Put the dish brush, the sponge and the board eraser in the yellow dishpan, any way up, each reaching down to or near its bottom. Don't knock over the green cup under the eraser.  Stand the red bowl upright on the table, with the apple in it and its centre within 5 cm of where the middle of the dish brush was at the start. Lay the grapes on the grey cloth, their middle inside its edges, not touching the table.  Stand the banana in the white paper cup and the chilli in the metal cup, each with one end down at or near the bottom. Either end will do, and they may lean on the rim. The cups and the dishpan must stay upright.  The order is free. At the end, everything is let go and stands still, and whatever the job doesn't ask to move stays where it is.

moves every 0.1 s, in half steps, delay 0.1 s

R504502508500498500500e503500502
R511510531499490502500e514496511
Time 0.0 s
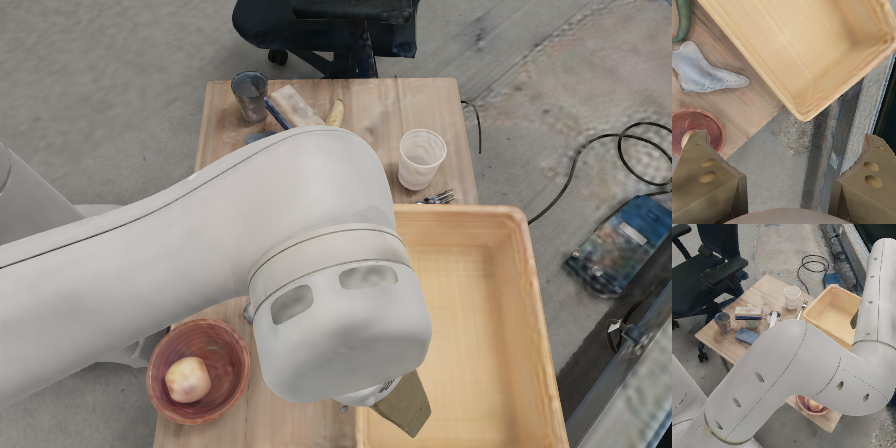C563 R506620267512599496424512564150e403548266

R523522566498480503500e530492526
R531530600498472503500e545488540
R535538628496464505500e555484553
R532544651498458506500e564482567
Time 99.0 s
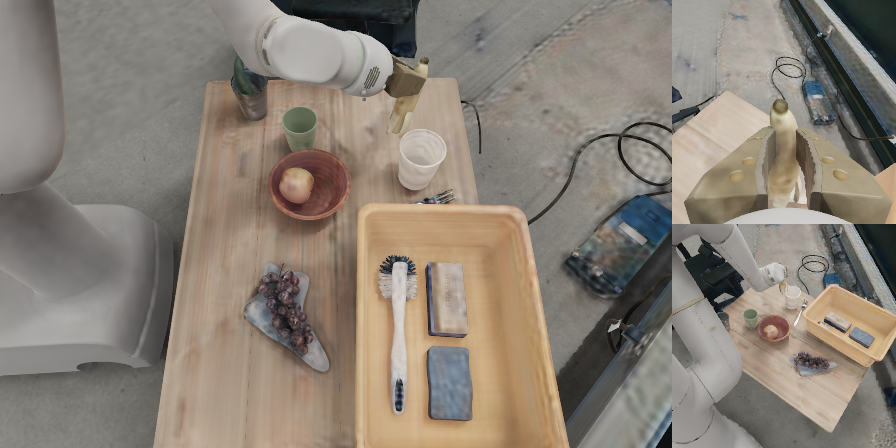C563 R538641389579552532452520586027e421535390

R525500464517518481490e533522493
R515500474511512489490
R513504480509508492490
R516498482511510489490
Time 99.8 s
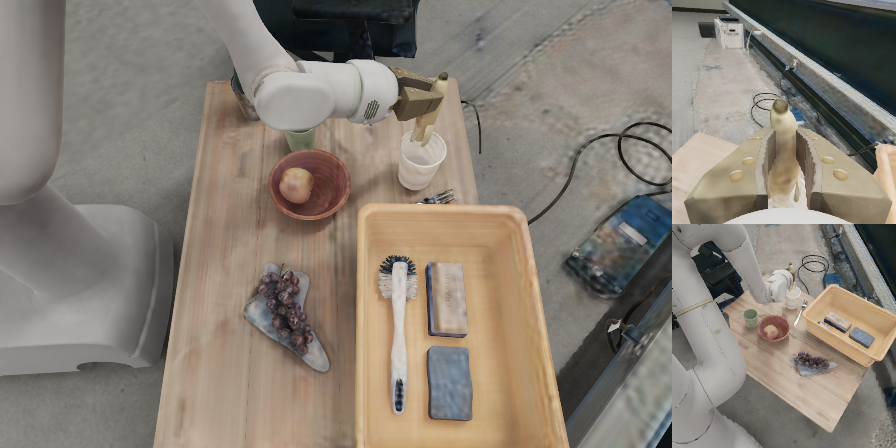C563 R545639380591531526469511594027e431542388

R509498492506506492490e517500475
R510500490506506492490e520498467
R510500490506506495490
R507498490
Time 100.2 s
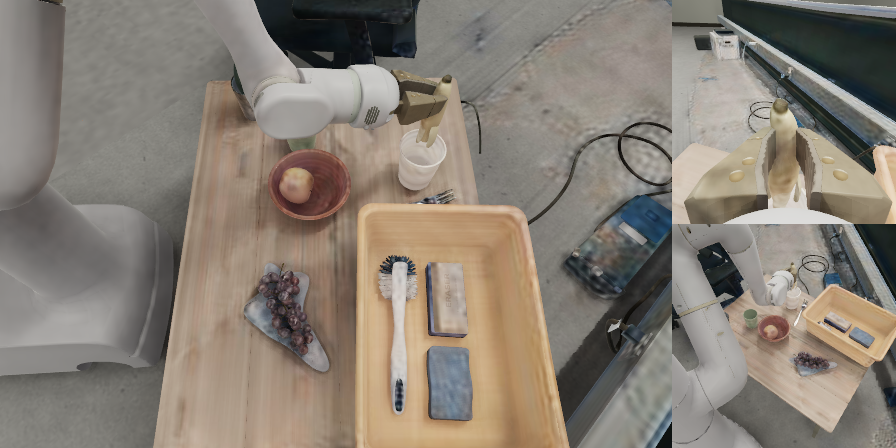C563 R546639379594526524473509596027e433542384

Re505498491
Re503498490
hold
hold
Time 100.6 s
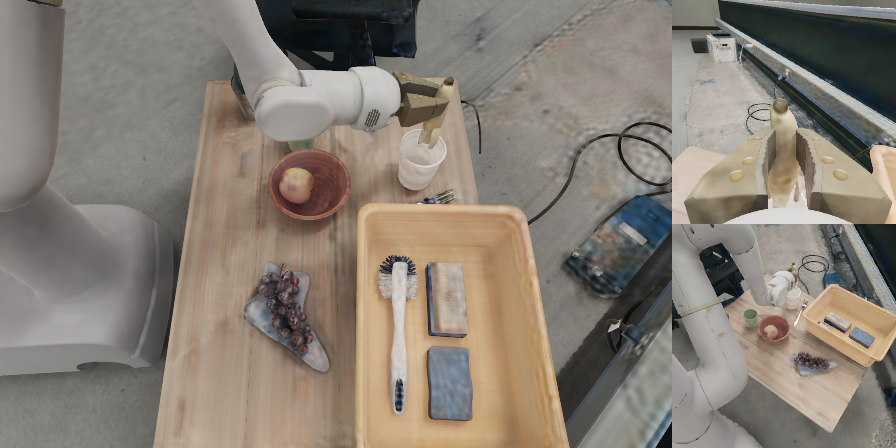C563 R547639378594525523474508596027e434542383

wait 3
R500522503
R499542504
R498566503e541542496
R498572499e545546487
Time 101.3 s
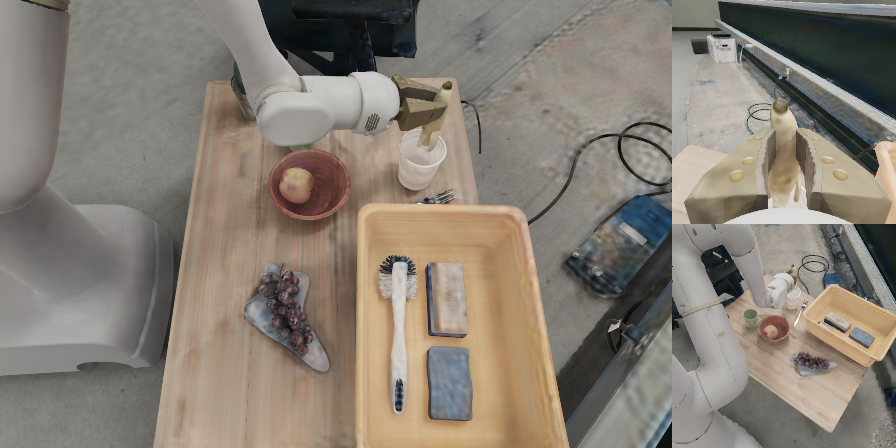C563 R547642379594524523474508596027e436545384

R499552492
R499546492
R500542497
R498546499e526532492
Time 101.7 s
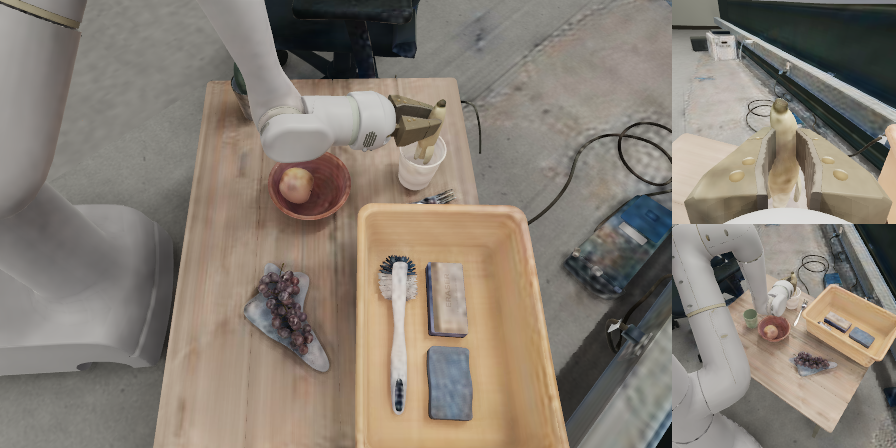C563 R547654379594525523474508596027e443552383

R500536497e523524487
R502522494
R501518496
R500518500
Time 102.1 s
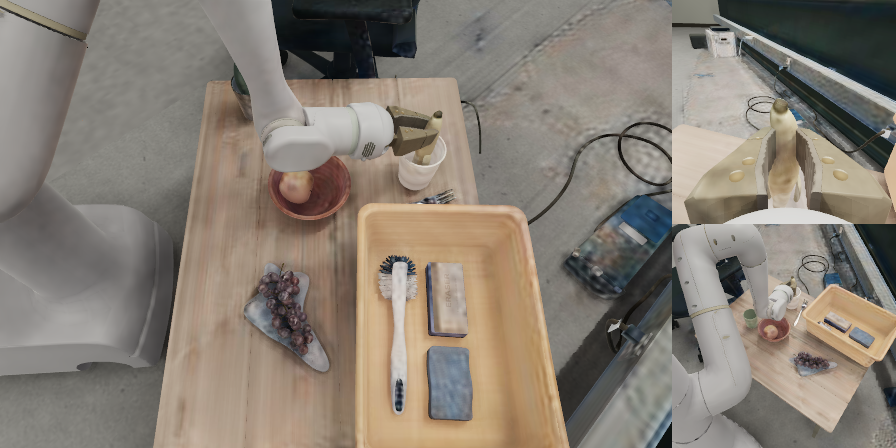C563 R547660379594525523474508596027e446556382

R498518499
R498516499
R500514497e510510490
R500514500e510510490
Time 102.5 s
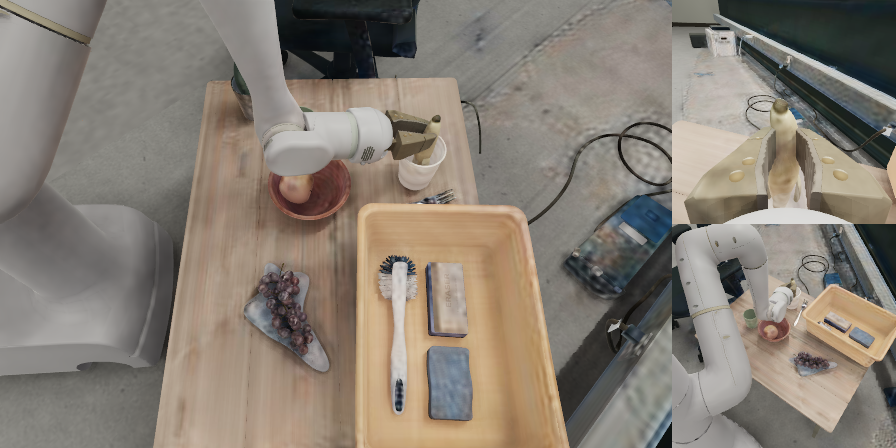C563 R546663379594525523474508596027e448559383

R500512497
R501508498500498500540
R501506498500498500540
R500502497500500500540
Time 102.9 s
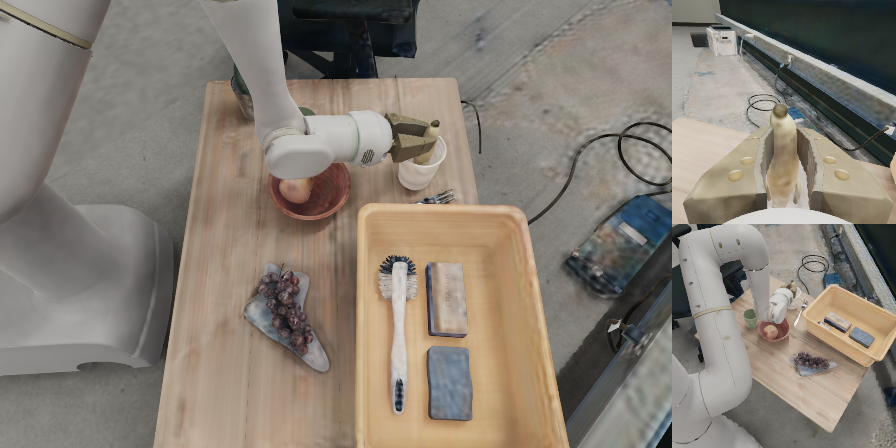C563 R547664379594525524474508596043e449560382

R498502499500500500521
R500502500500500500506
hold
hold
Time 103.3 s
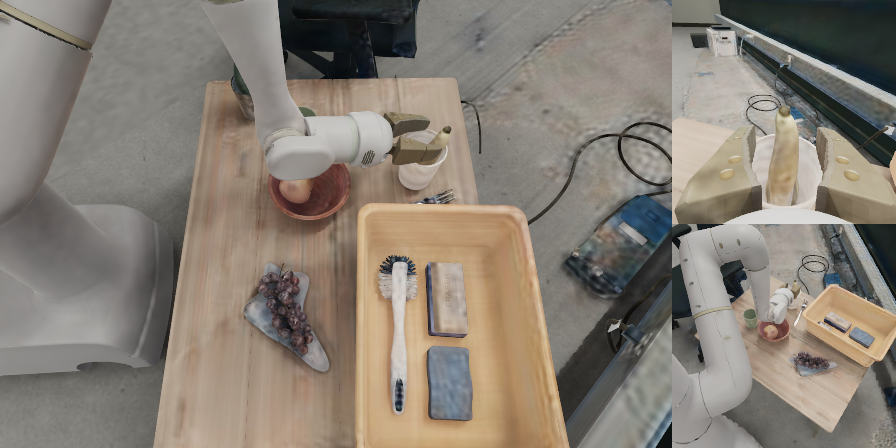C563 R547665379594525524474508596073e449560381

hold
hold
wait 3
R482484497
R465470490
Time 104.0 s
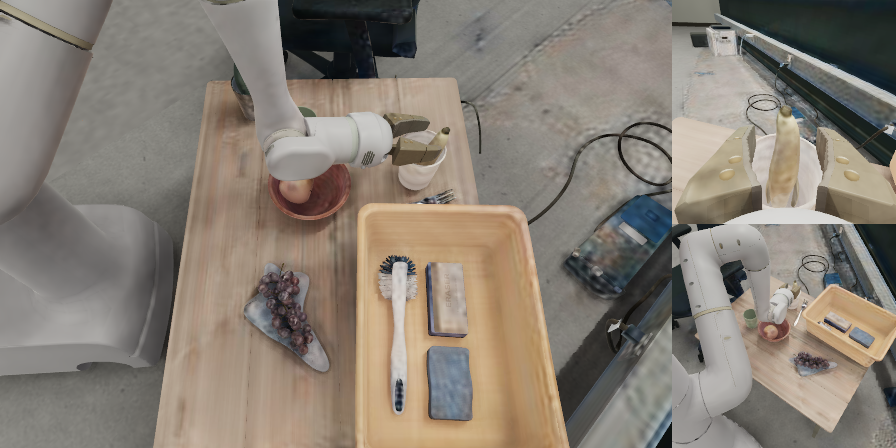C563 R546665378594525523474508596073e449559381

R460444497
R462428503
R477430533e458428470
R490440555e461440475
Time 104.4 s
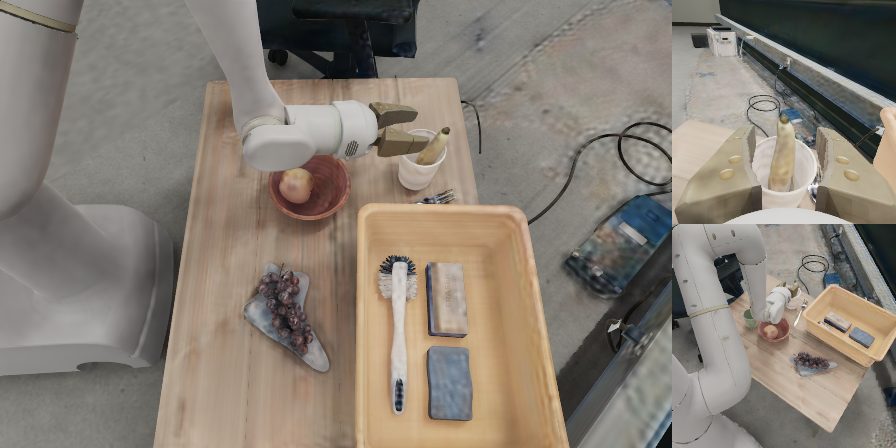C563 R539655378594525523474509596073e443550379

R495456562
R497470553
R499480540
R500482530e495482474
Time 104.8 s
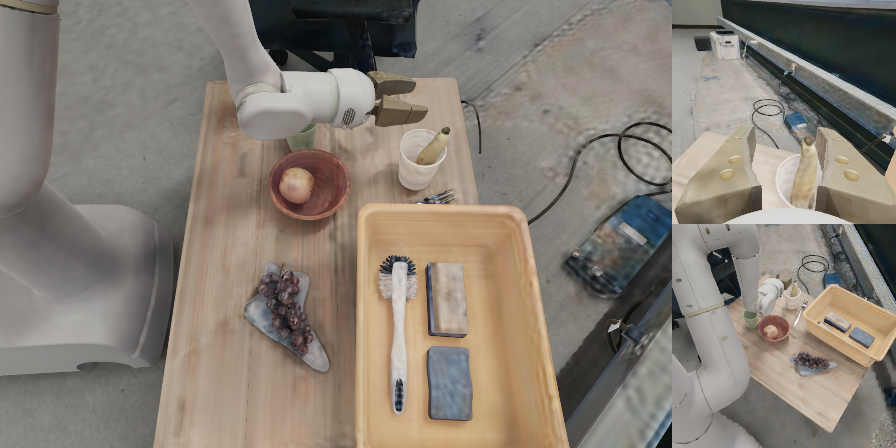C563 R538648387594525523474508596073e438542377

R499488517e502486461
R501474508
R500460507
R500466507
